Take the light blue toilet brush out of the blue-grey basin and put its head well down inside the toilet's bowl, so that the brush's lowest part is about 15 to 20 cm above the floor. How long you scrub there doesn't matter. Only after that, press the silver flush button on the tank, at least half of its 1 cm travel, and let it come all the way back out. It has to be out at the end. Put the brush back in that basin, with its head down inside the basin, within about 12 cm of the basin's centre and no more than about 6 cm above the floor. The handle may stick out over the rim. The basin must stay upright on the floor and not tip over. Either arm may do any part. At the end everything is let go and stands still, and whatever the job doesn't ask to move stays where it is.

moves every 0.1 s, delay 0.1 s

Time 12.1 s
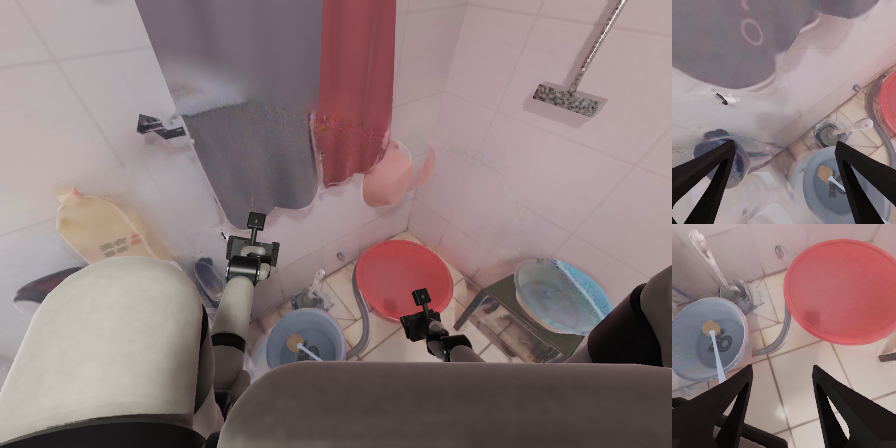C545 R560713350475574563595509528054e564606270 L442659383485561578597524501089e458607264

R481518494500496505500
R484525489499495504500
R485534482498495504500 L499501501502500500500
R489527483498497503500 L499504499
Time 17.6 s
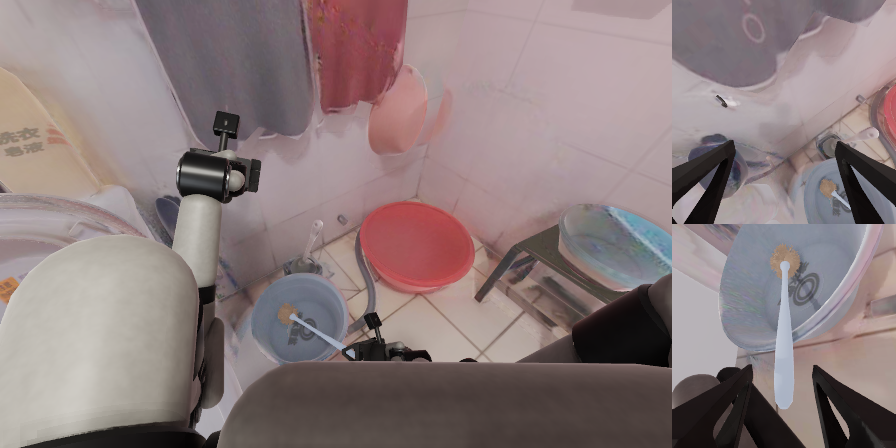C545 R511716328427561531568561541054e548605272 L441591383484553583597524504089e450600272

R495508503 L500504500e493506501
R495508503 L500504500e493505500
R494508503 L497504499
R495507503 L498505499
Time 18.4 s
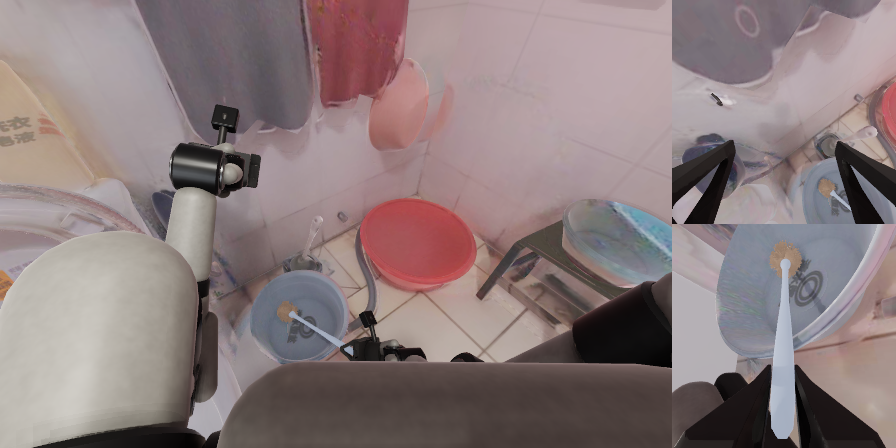C545 R507715329426560531567562540019e548605273 L442589383485553583597523503089e448598274

R502500503501500499483e495502495
R503502500500500499482e494502496
R504503499499500499482e491501497
R501502499e490500500
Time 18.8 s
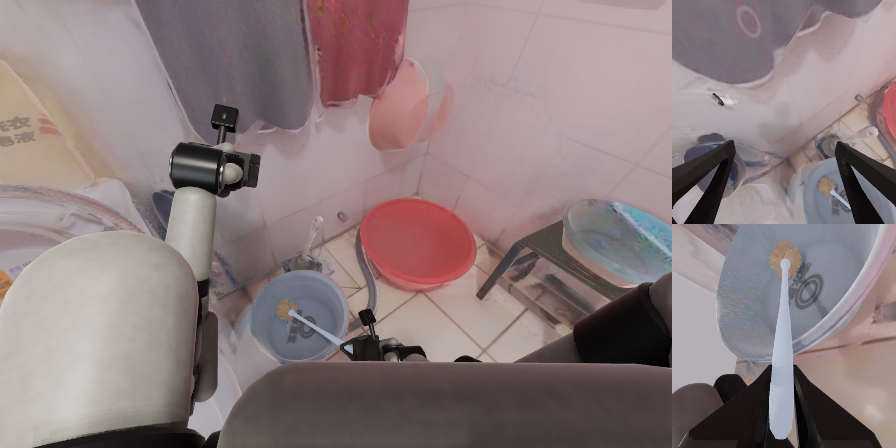C545 R507715330427560531568561541018e549605273 L442588383484553583597524503089e448598274

R497501498e490499501
R498500499e491499501
R497500499e490499501
Re489499501
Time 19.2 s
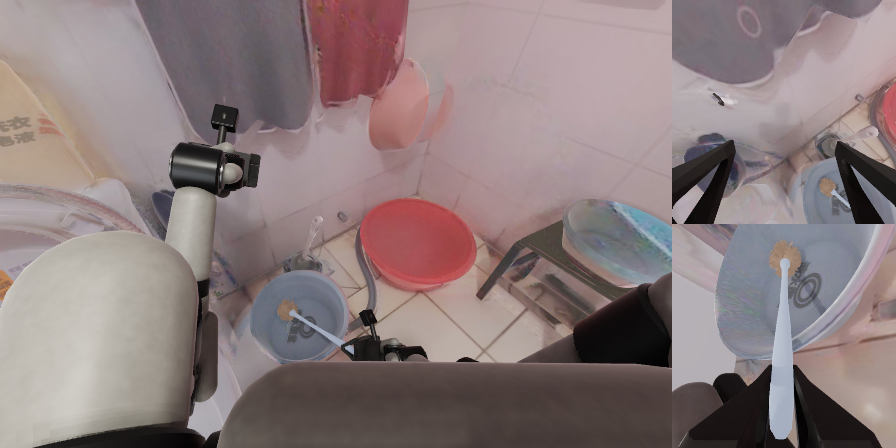C545 R507715329426560531568562540018e549605272 L442588383484553583597524503089e448598274

R502501501e489499501
Re488499501
Re488499502
Re487498502
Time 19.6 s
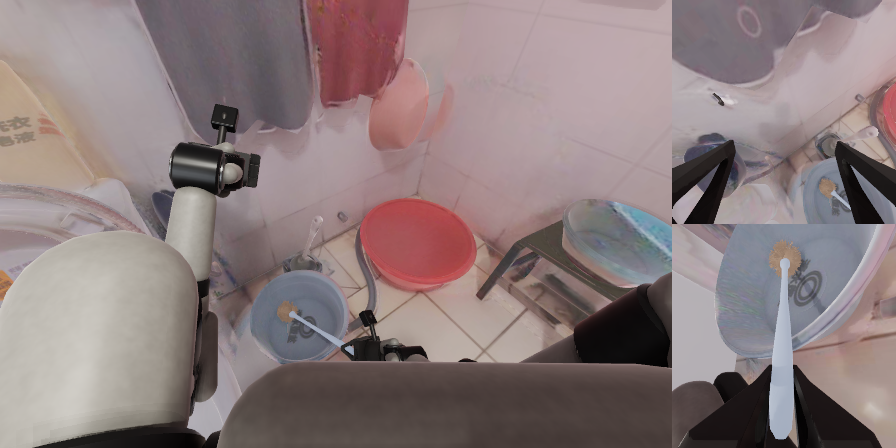C545 R507715329427561530568562540018e549606272 L442588383484553583597524503089e448598274

Re487498502
Re487498503
Re487498503
hold
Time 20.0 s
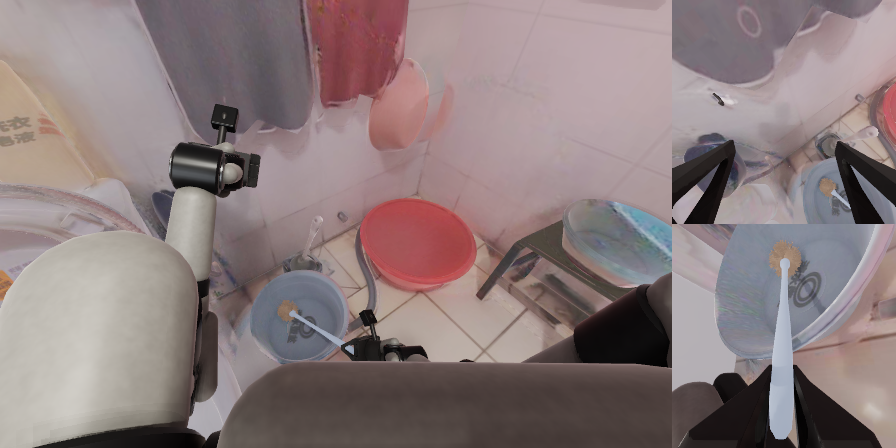C545 R507715329427561531568562540018e550606272 L442588383484553583597524503089e448598274

R499499499494503505490 L500501500501500500460
R499496500489507510490 L500501500501500500460
R497488501489506511490 L500494500501500500460
R498488502494504506490 L500495500500500500460
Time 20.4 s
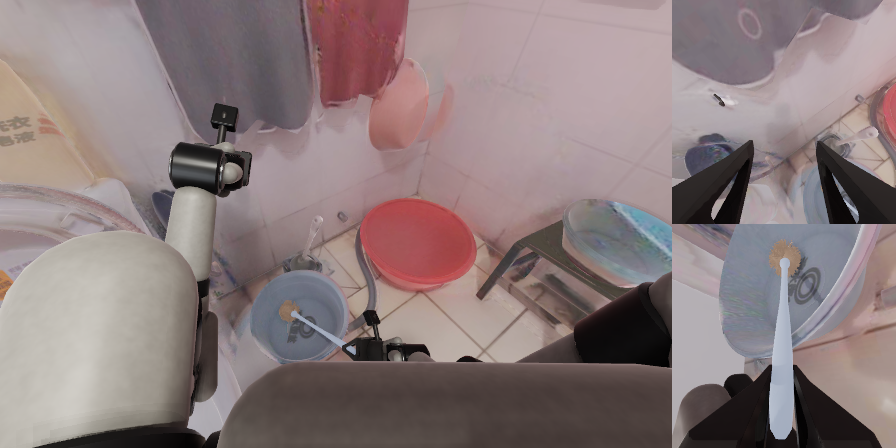C545 R507714328424558529565570530018e550604275 L442588383484553583597524503047e448598274

R505483505494503503490 L500488501500500500460
R507472510497503503490 L500477501500500500476
R504463509 L500465501
R501459509503497502490 L501458501
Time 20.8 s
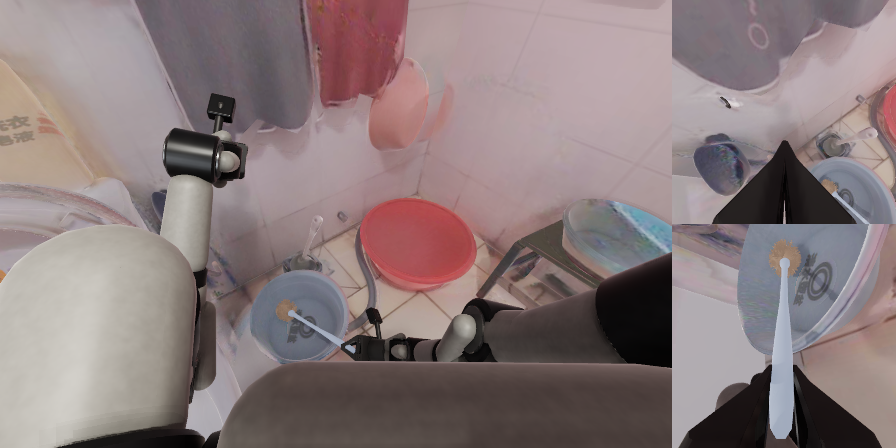C545 R507706327422556527561576521018e556592290 L441582383483553583597524504000e447595277

R500458509504495502490 L502460501
R499456505504493503490 L501460501e493464505
R498454500503492504490 L500456501e493460505
R499454500503492504490 L497454501
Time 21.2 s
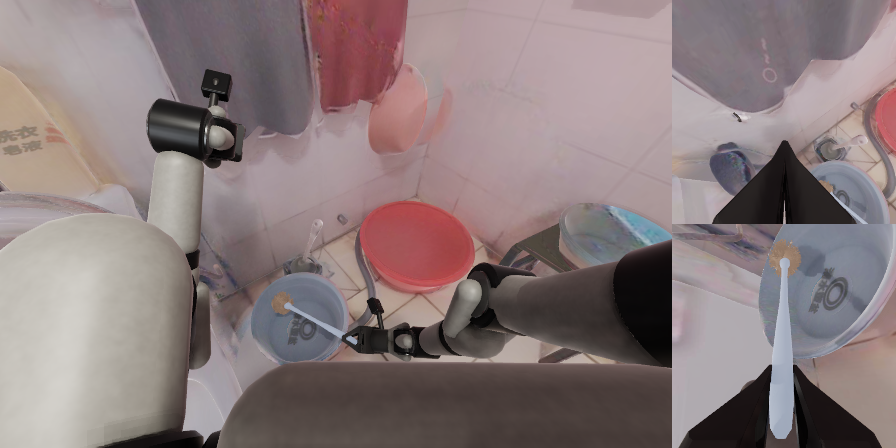C545 R507698329418552524558577527018e557584298 L442573383485552584597524503000e445591281

R500455500502492504490 L498458501
R500468499501496502490 L500473501
R499467499501496502490 L499472500
R498463497501495503490 L500469500
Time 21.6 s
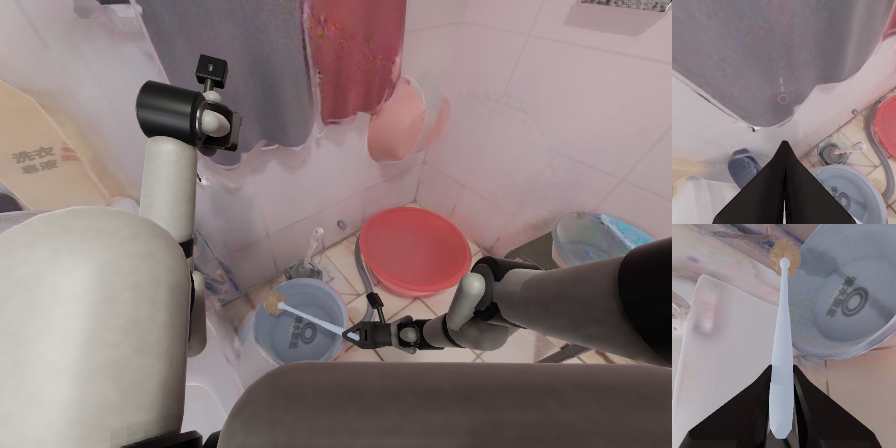C545 R507694330415549518552578534018e558582299 L442568383484552584597525504000e444589283

R498459497501493504490 L500464500
R499458500502493503490 L497461501
R499472500501495502490 L498475501
R499486499 L498489501
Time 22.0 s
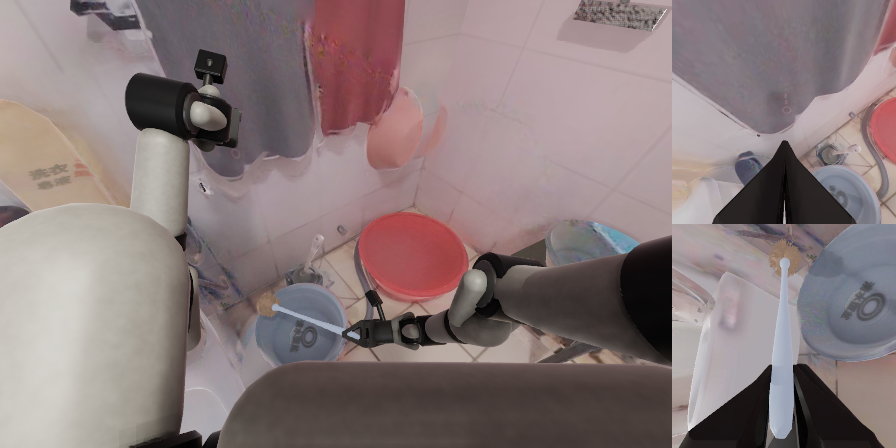C545 R507691330412546513547579540018e559582300 L442566383484552584597524503000e442588284

R499495497
R499498496 L498503500
R499498497 L499502500
R499498497 L499503500
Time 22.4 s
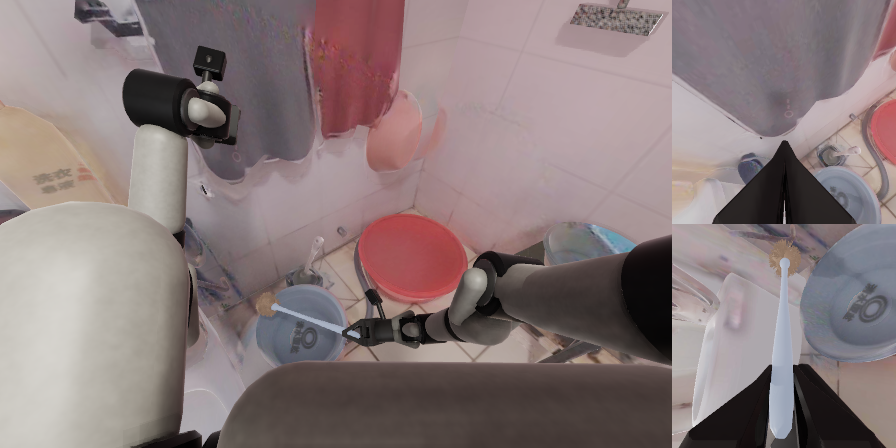C545 R507691330412545512546579540018e559581300 L442565383484552584597524503000e442586285

R499498497 L499502500
R500498498
R500499500
hold
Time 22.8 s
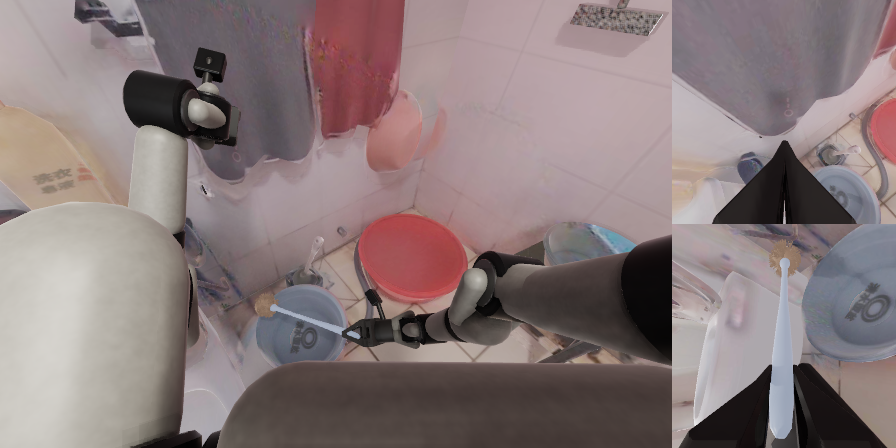C545 R507691329411545511545580540018e559581300 L442566383484552584597524504000e442586284

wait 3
R504491500504497500490 L494499494498502500500
R508484500507493500490 L489499487496503501500
R514474501511489500490 L483496480494504502500
R517468503513487500490 L484493478493506502500
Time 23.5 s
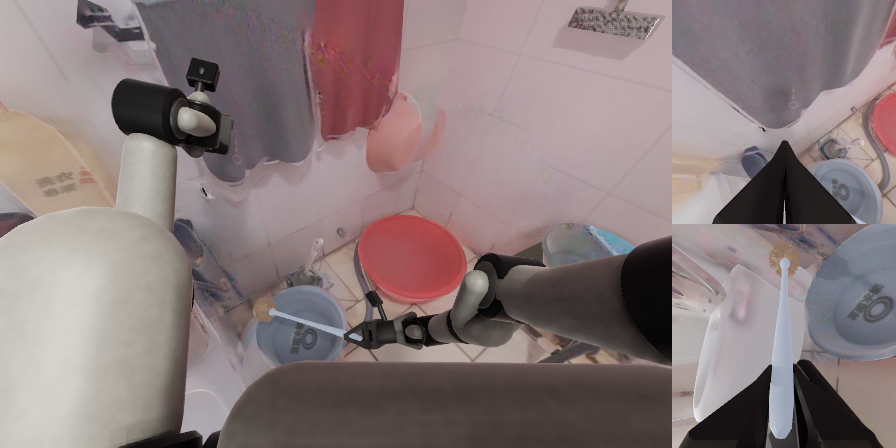C545 R509691327411544507542577547018e559581300 L438571380485556582597525501000e438587280

R518465503514486500490 L480492476492506503500
R518465504514486500490 L481493476492506503500
R518465505515487500490 L482494475492506503500
R518465505515487500490 L482494476492506503500
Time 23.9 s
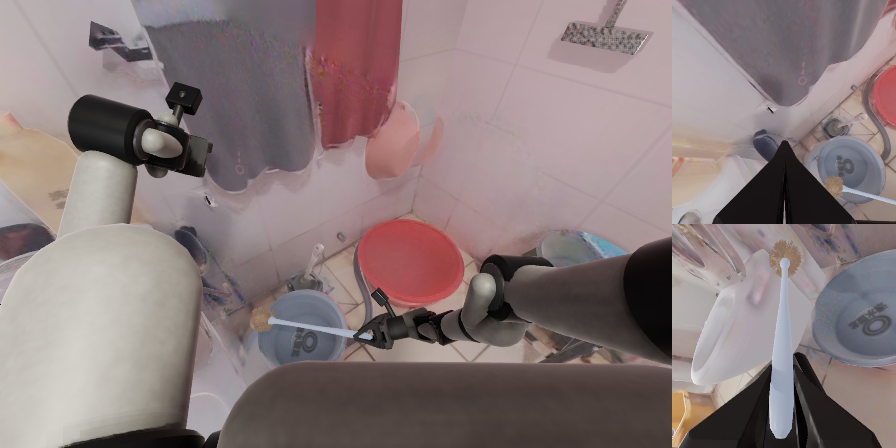C545 R515688327410543497530567568018e562581300 L429578370489564576596527492000e427584269

R516466503514486499490e506470506 L483494476492507503500
R514467502513486499490 L483495476492507503500e472455467
R509469500513486500490 L483498475491506503500e474451465
R507470500513485501490 L478497476491505504500
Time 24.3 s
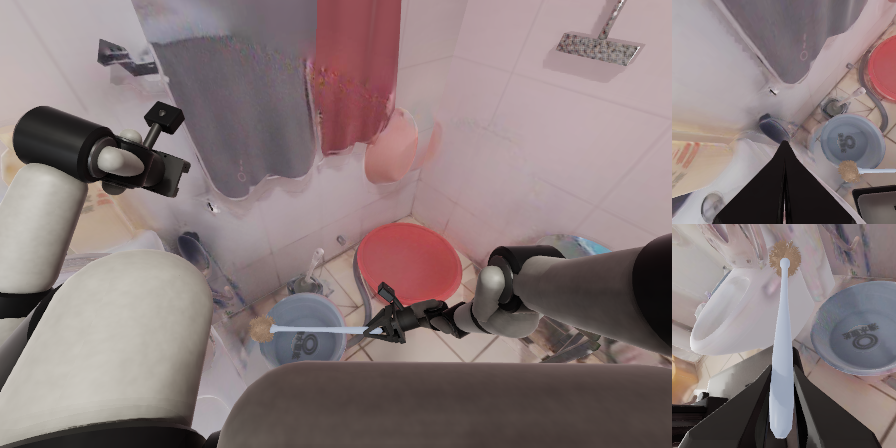C545 R521683327412545488515552584018e564578301 L422583361493571570594528480000e417577257

R501472498513485501490 L479499475490506503500
R497473501513486500490 L483502475490506503500e489462471
R489476497512485500490 L483503475490506503500
R483478498512485500490 L483502475490506502500
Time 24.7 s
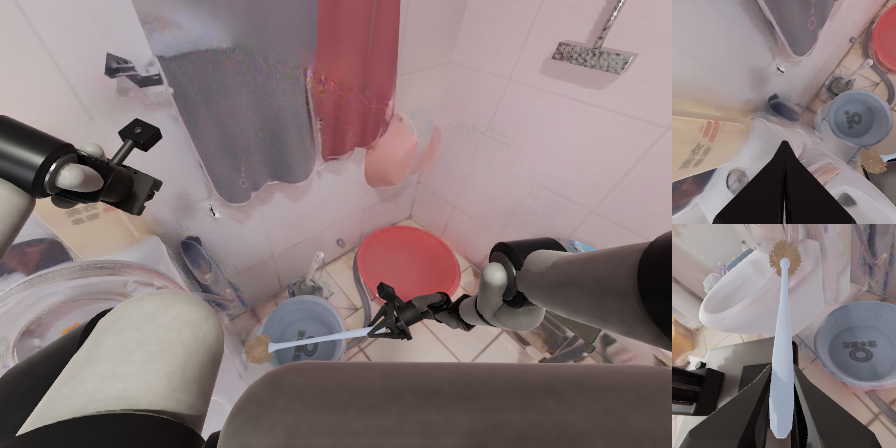C545 R522679324416548475495539592018e564576302 L412587351494578562591530472000e411568245

R471480500512485501490 L481503475490506502500e499479478
R465481497512485501490 L481505474490506501500
R460485497511485502490 L481503479492506502500
R459486496509487502490 L483505479491505501500
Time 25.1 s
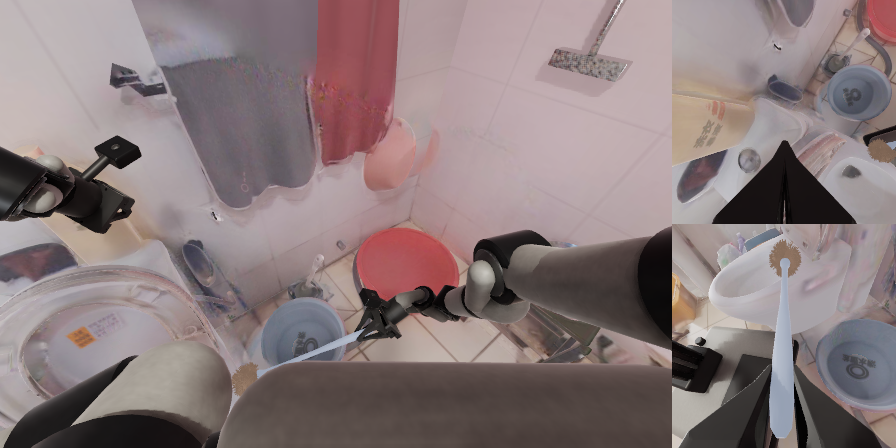C545 R513678321423553464474526593018e558575304 L404590342496584554588529461000e410564236

R466490497507490502490 L487502486494504501500
R466490498507490502490 L486503488494505501500
R465491497508488501490 L483504486494506501500
R468491498507490502490 L483501489496504502500e503509495
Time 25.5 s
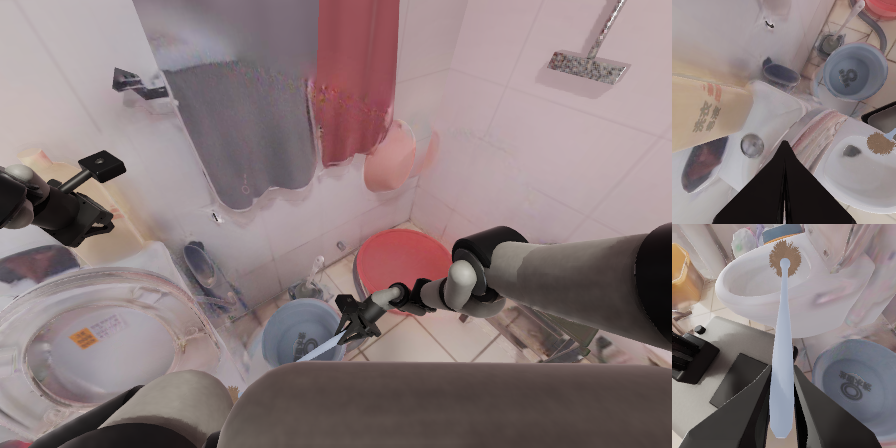C545 R501677318430556456458518589018e551573304 L397592336498588547585526454000e411564232

R464490498507491502490 L484505489495504501500e503511497
R463492497508489501490 L483502491496506500500
R467492497507490501490 L482497493497504501500
R464492497507491502490 L480500493497504501500
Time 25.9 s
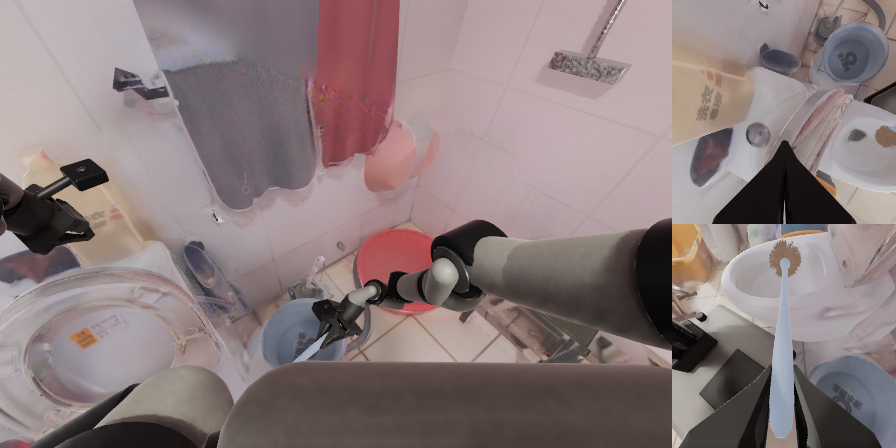C545 R489675315438560449444511582018e544571305 L390593332499591541581525446000e412566230

R463495494508490500490 L481505492496506500500e502508502
R464496493507491500490 L481504493496504500500e502509503
R461495493508491500490 L483503496497504499500
R462499492509491498490 L479500497498505500500
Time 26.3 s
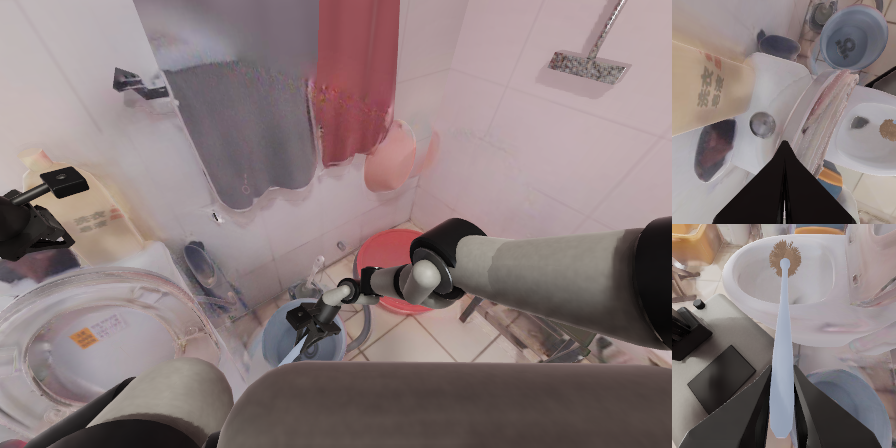C545 R478674312448566447432505573018e536570303 L382595329501593537577523440000e412568230

R462499491508492499490 L480502497497505500500
R460500490509494499490 L482505498496505500500
R462504487510494496490 L481504500497506500500
R464504486509494496490 L481503500497506500500e497500511
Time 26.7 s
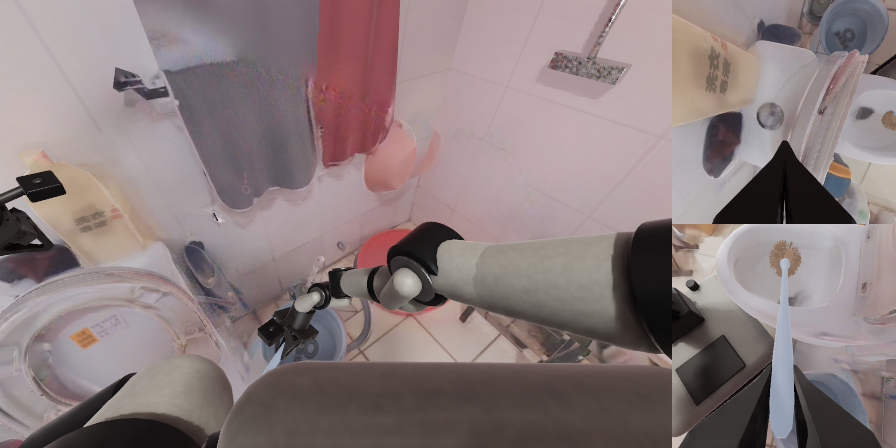C545 R466677309459576450424502565018e529570301 L373596328503594534573521435000e412567232

R464505484509495496490 L481504499497505500500e497499511
R465509484510496495490 L480502501498506500500
R466506484509497497490 L480502499498505500500
R467507482509497497490 L483504500497506500500
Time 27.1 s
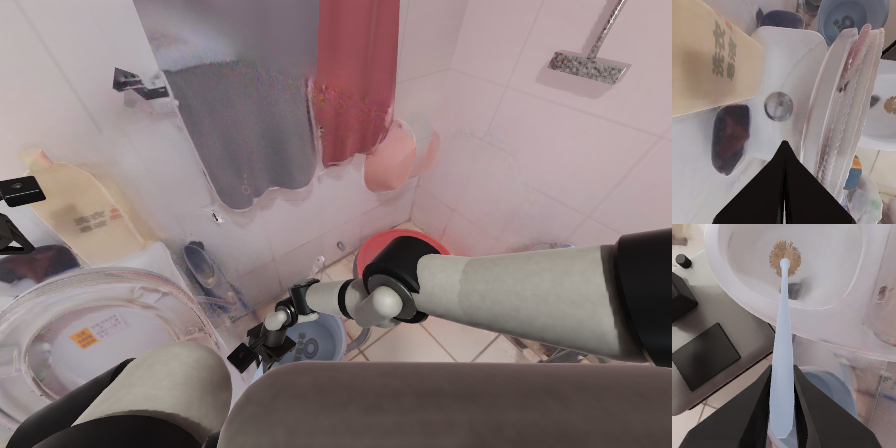C545 R456682302472586457419502558018e521572296 L364598327505595531568519430000e411566236

R469512481511497495490 L481503501497506500500
R473510481509498496490 L483502501497505499500
R477509478507499497490 L485501501498505499500
R483511483508499496490 L487499502498505500500
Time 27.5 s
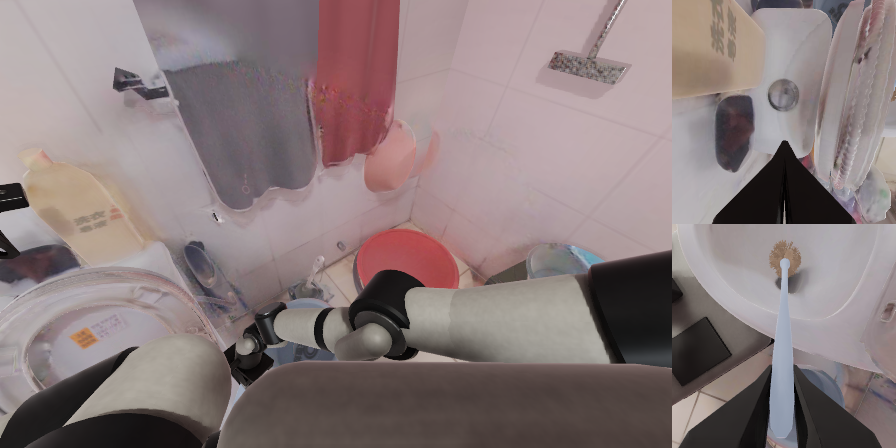C545 R447687296481593469416501555018e518579287 L356600327507596527564516425000e409563241

R484510483506499497490e506539464 L487500501498504500500
R489510484504500497490e503531467 L490500502498504500500
R495510485502501498490 L494499502499503500500
R493505487502501499490 L498497503
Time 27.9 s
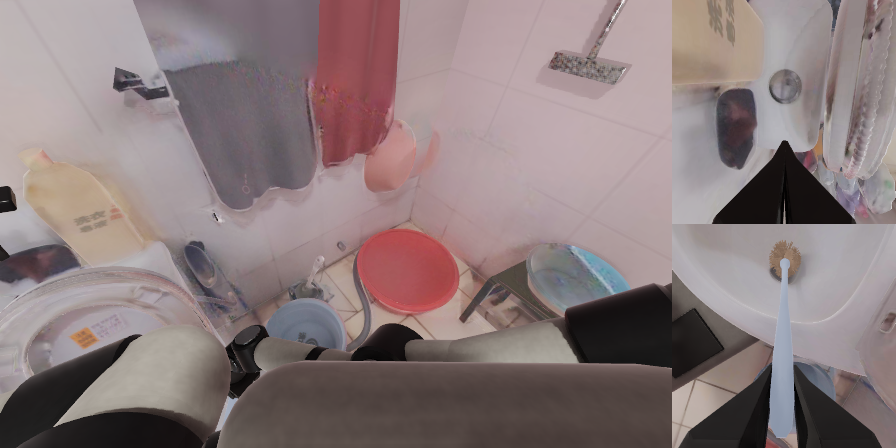C545 R442692292487597479415500553018e518590276 L351601326509597524560514421000e407559245

R490501493502501500490 L500498503
R489499496502501500490e493507483 L501500501
R489499495502500501490e492504486
R490500493501500500490
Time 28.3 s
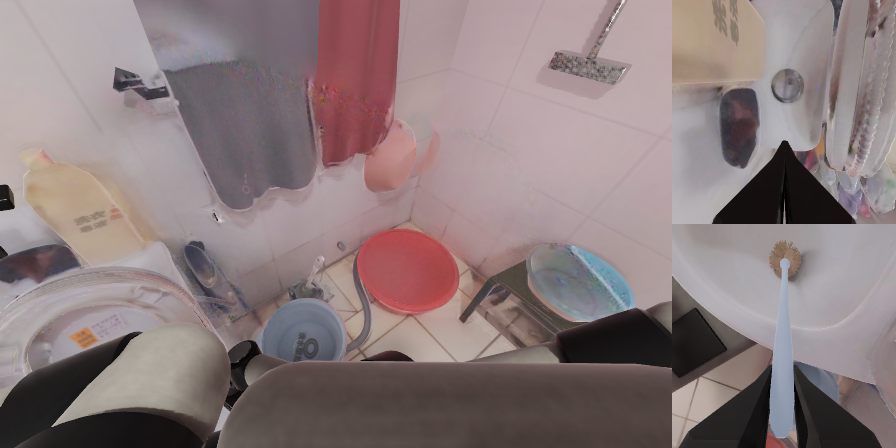C545 R441694289491598483415501553018e515593271 L351601327509597524560514421000e407558246

R492499496e497499502 Le499497500
R492500498502501501490 Le499499500
R494502499 L500502500
R495502499 L501503500
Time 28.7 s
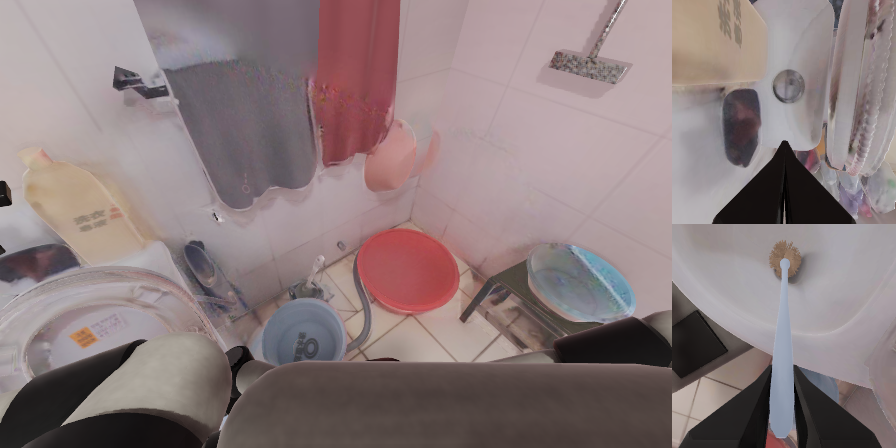C545 R439694287492598483415502552018e514593269 L351599327509597524559515421000e407557246

R497501501
R497500502
R498501503
R498501501
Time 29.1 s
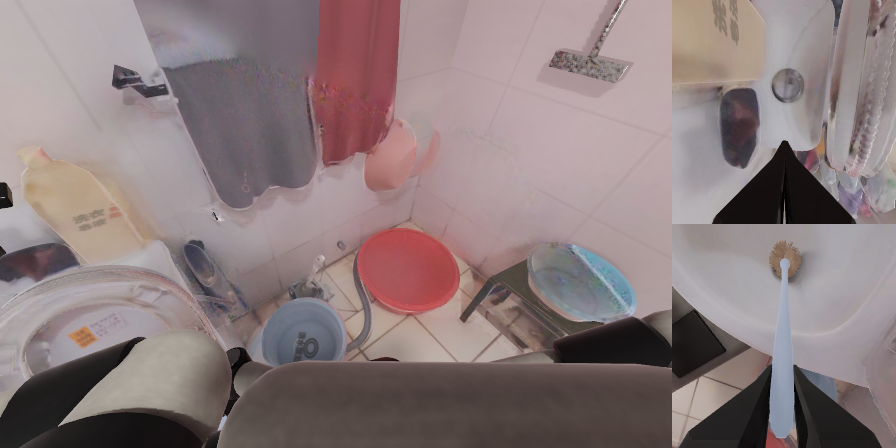C545 R439693287492599485415502553018e514593269 L351600327509597524559514421000e407557246

R496499500
R498500501
hold
hold
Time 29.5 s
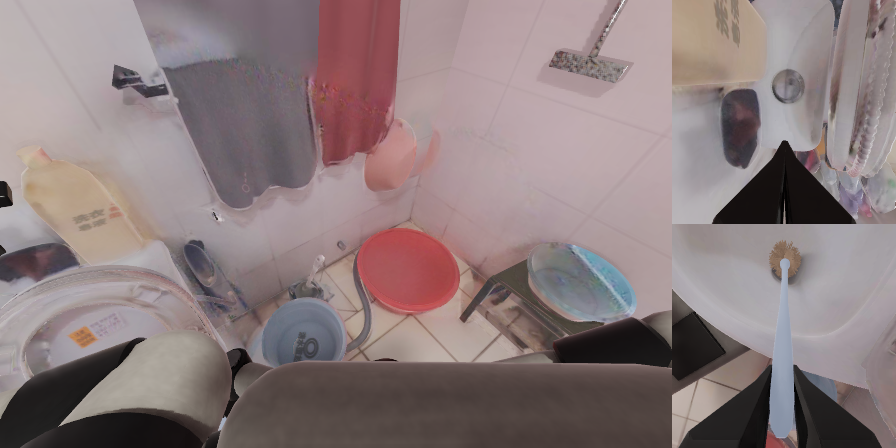C545 R438693287491598485415501553018e514593269 L351599327509597524559514421000e407557246

hold
hold
R505494507496501503490
R511486515491501505490
R525483531490501505490
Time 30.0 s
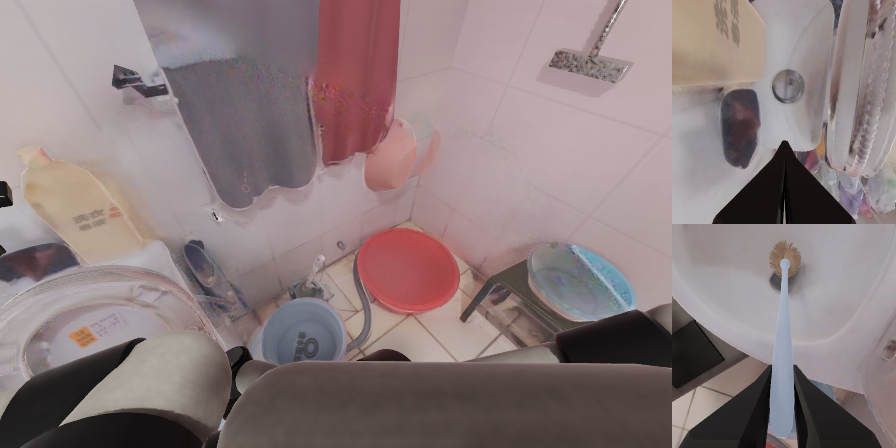C545 R437691285486597478415500553018e515591272 L351599327509597524559514421000e407557246

R529481542492502505490e541501525
R515480534494502506490e547524502
R521481513489500507490e554528501
R539492508486501505490
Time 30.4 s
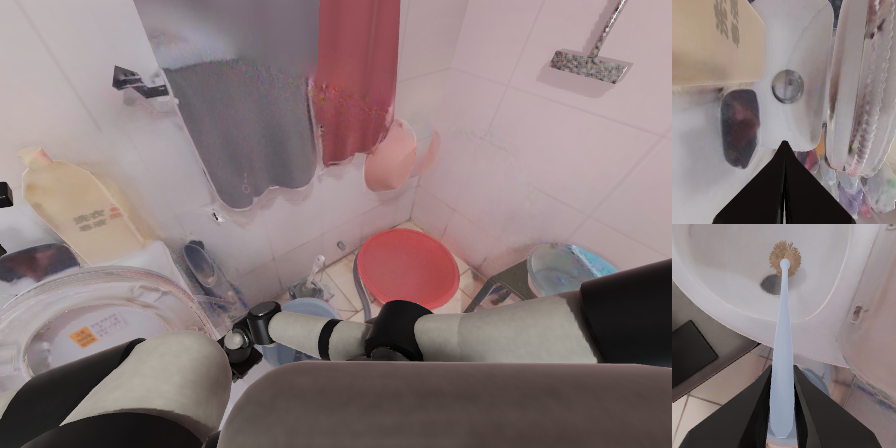C545 R441681299473591468418496557018e524587284 L351600327509597524559514421000e407557246

R541499516490502502490
R532491519491503504490
R527484518491504507490
R528486519492505506490e532501510
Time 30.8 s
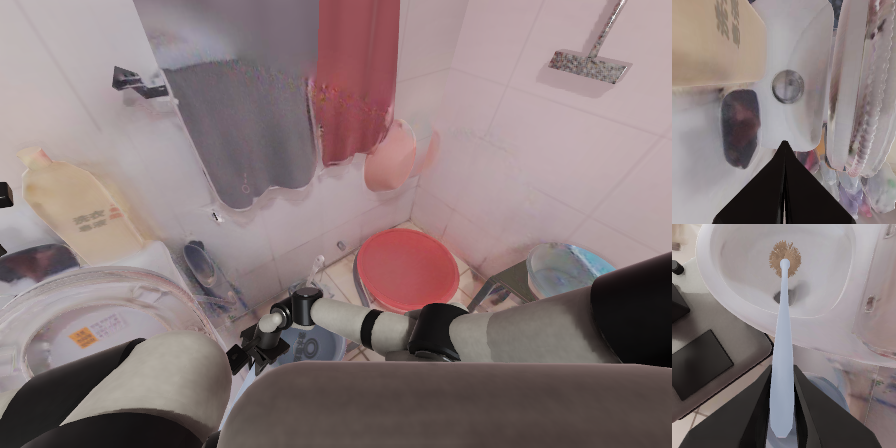C545 R453679303465582456420498560018e539591286 L351600327509597524559514421000e407557246

R535493515491505504490e532502507
R538495514490506504490
R536494513491507504490
R536496512492508503490
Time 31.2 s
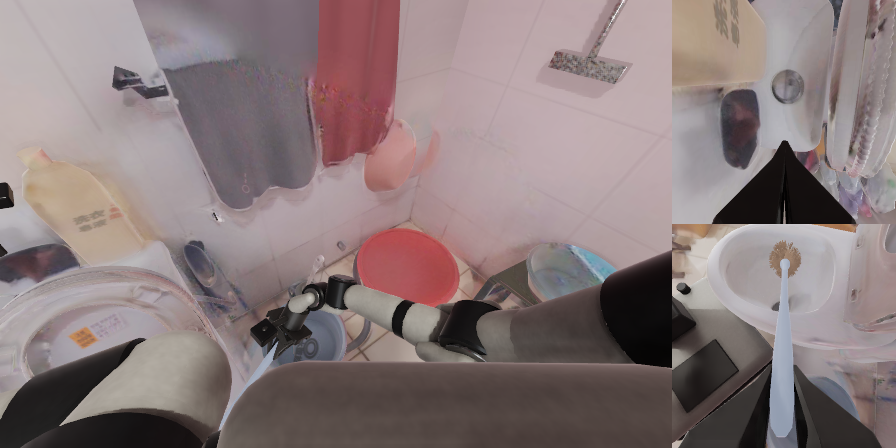C545 R465674310453573450426499568018e550592287 L351600327509597524559514421000e407557246

R537497511491509503490
R535499511492508502490
R537502509492509501490
R537501508492511501490e530502495
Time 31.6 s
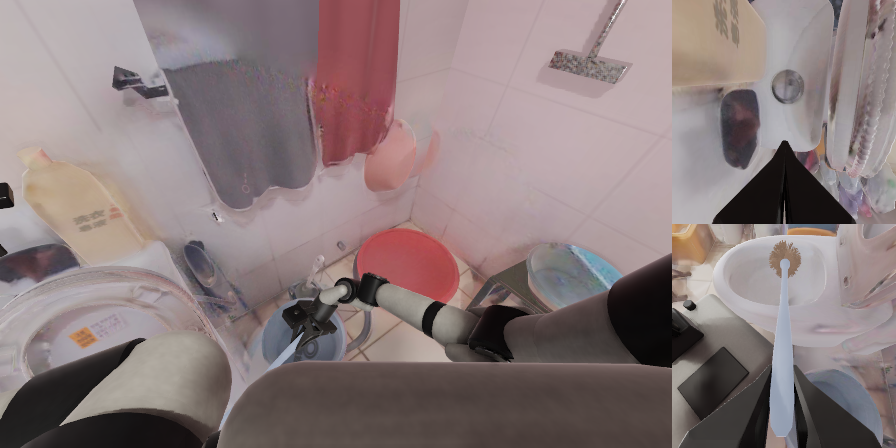C545 R478674315443565450436503577018e560594286 L351600327509597524559514421000e407557246

R532501508493510501490e527501495
R535506506493511499490
R536506506492513499490e527502491
R532505505493511499490
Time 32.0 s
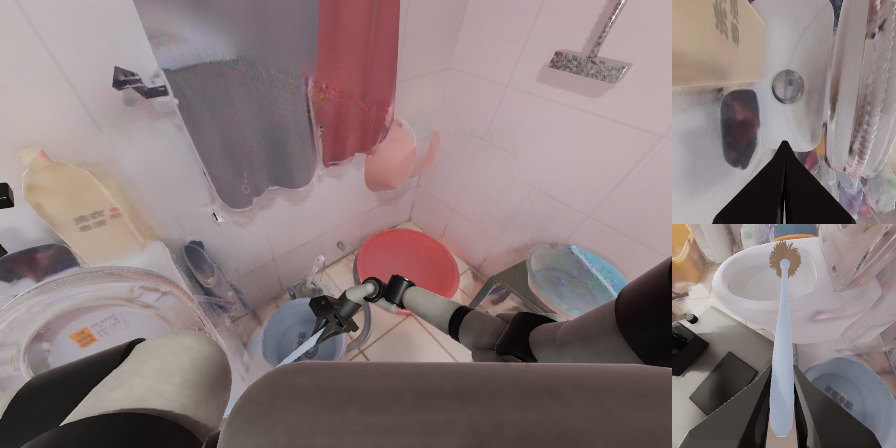C545 R490674318434559453448509585018e569594283 L351600327509597524559514421000e407557246

R534507506494511499490
R534506506493513499490
R529504507494512499490
R532506506493512499490
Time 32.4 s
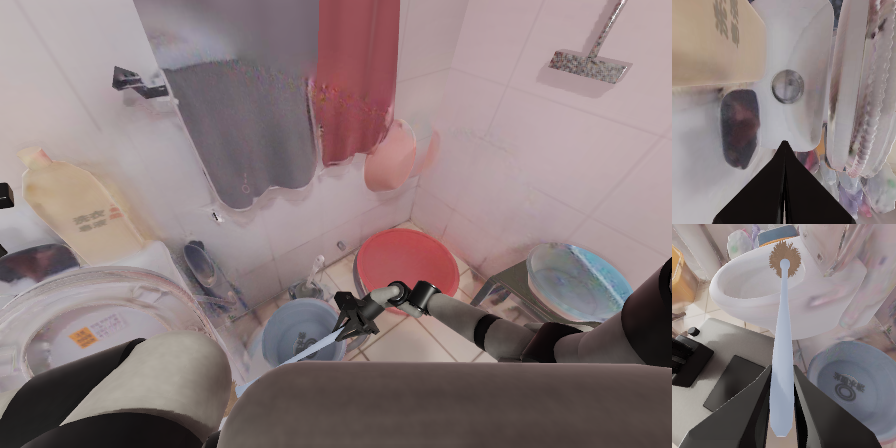C545 R502676321427555460463517591018e576594279 L351600327509597524559514421000e407557246

R534506507493513500490
R530506506494511499490
R530511506492512498490
R531514509490515498490
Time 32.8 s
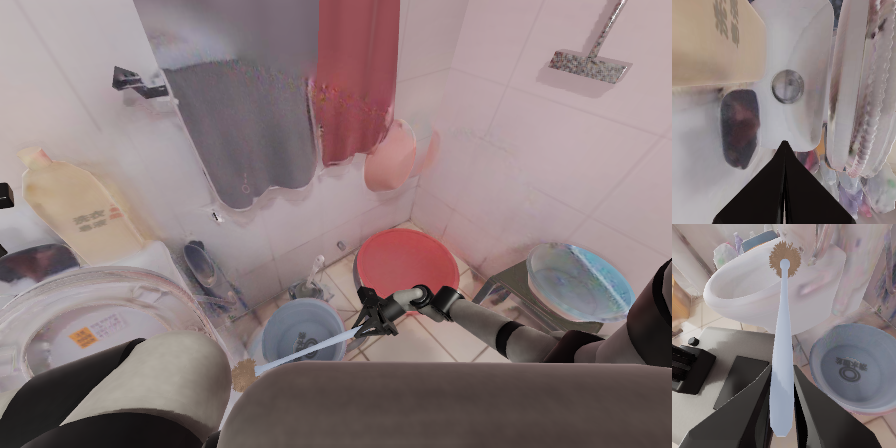C545 R514678324421552468478524595018e581594277 L351600327509597524559514421000e407557246

R522510505493511499490e507502497
R516513504493511498490e502504499
R516518508490514498490
R516525514489517497490
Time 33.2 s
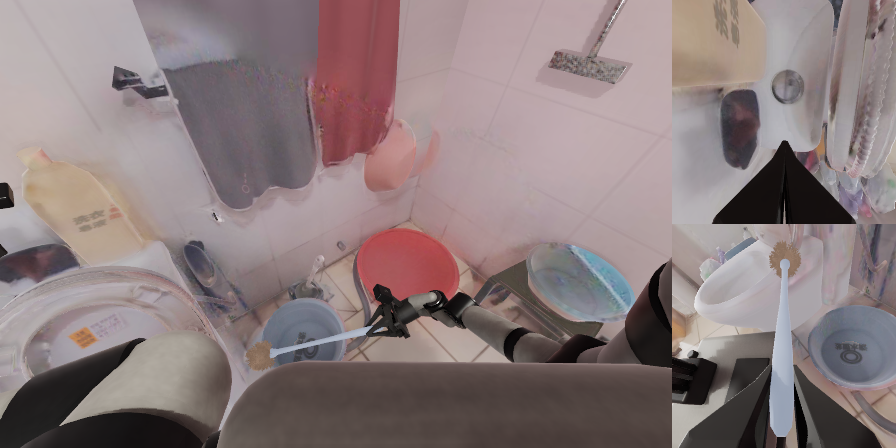C545 R523683328417552478496534594018e581595276 L351600327509597524559514421000e407557246

R510528512488516496490e477505515
R498529511488514497490e462506521
R490528512488513498490e470512518
R483518503491508501490e485510511
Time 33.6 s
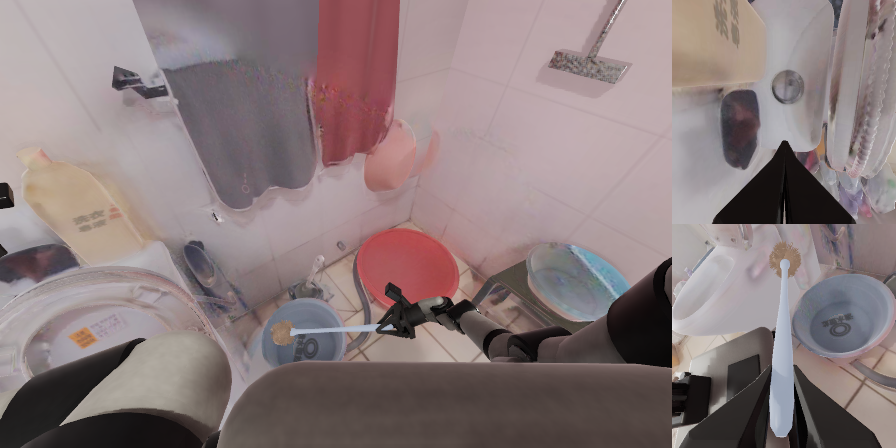C545 R531695336418556492522545586018e570598281 L351600327509597524559514421000e407557246

R479524501492506501490e493519505 L499507502499500500500
R488531505491509498490e494527502 L498513503
R492531506491509498490e501526504 L498514504498500499500
R492533508493507498490e497530502 L498520504497500498500
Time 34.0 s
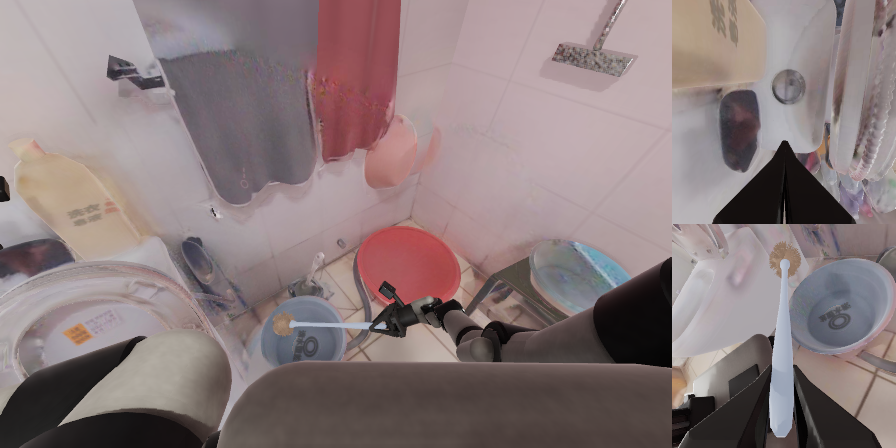C545 R526698337418557496534554577018e561598283 L351597328509597523559513420000e407555248

R497538510494508497490e487533501 L497523505497500498500
R497539509495510496490 L497523507
R491528503495504500490 L498513505
R491527503496503500490 L499516506499500499500
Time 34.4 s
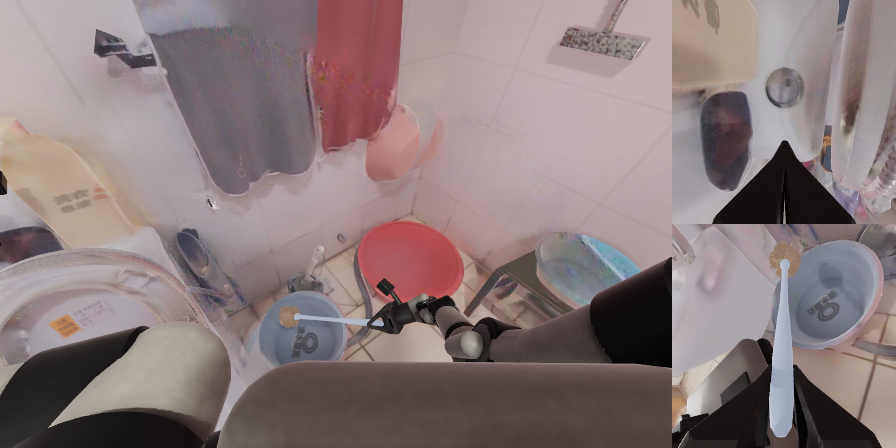C545 R525701341421561501545558568018e558598284 L350596329512597519560508420000e406550252

R499520503497501501490 L499511504
R499526503498503499490 L499516505498501500500
R499519502498501500490 L499508505
R498519502497501500490 L499510504
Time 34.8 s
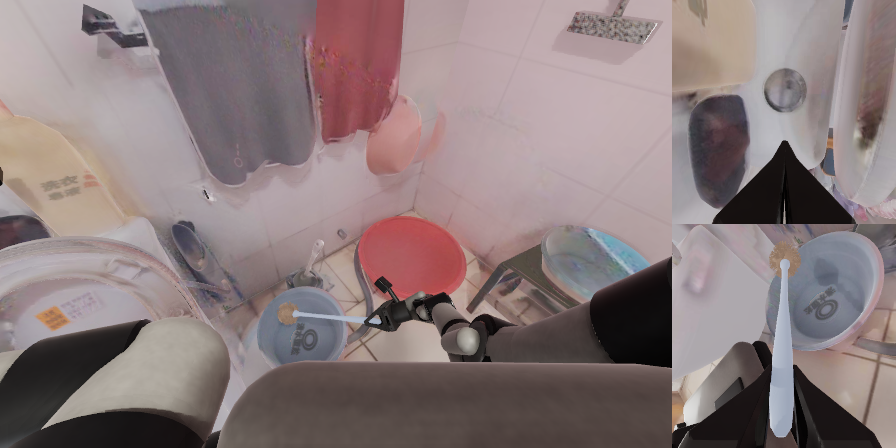C545 R524700342421561502547559565018e557598285 L350593330513598517560506420000e406547255

R498525501498502499490 L501519505500500499500
R497521501498501501490 L501515505
R497527499498501500490 L502523504
R499522498 L501514503
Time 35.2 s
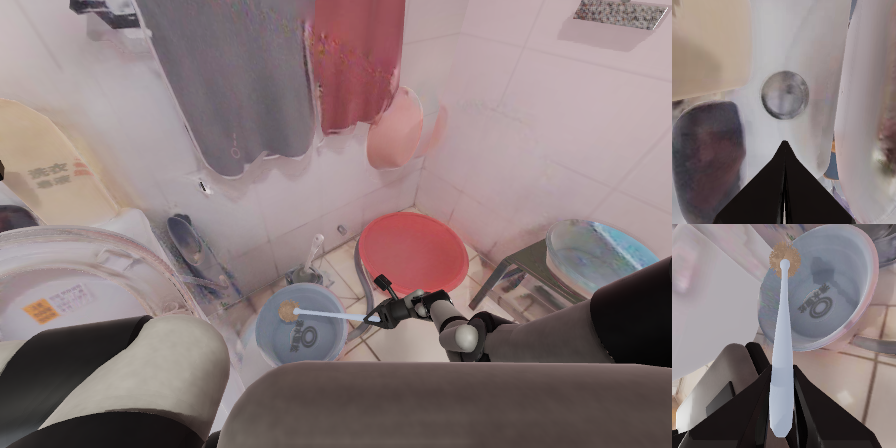C545 R524700344422562503549560563018e556597285 L350592331514598516560505420000e406544257

R498513499 L501508502
R498518499 L504516503
R499525498 L507526506
R498522500 L506521504
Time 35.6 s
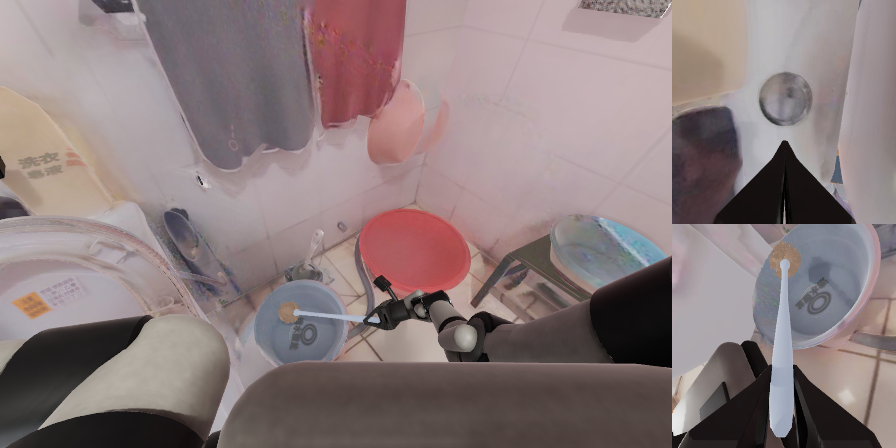C545 R524700343422562503550560563018e556597285 L351591333514598517559505419000e406544257

R499523499 L504524501
R499525500 L506525502
R499517500 L506519502
R499517500 L503516499
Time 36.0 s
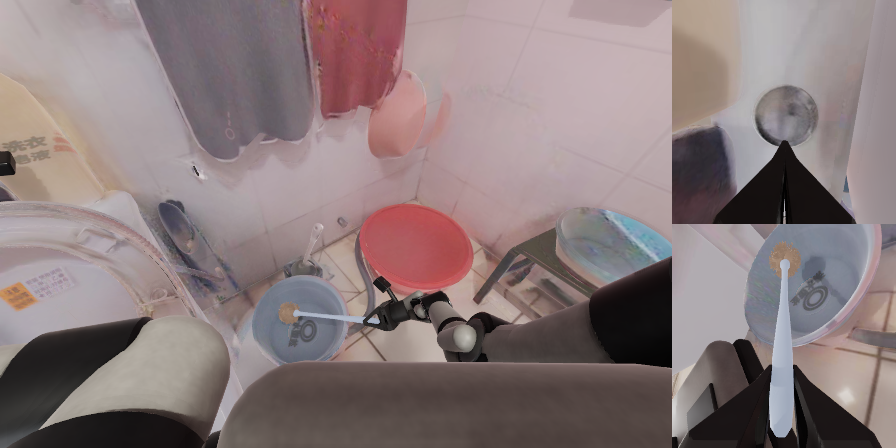C545 R523700342422562502550560562018e555597285 L353591335514597518559506419000e406545256

R499517500 L503512500
R499514500 L503508501
R499513500 L502508501
R499513500 L500506500
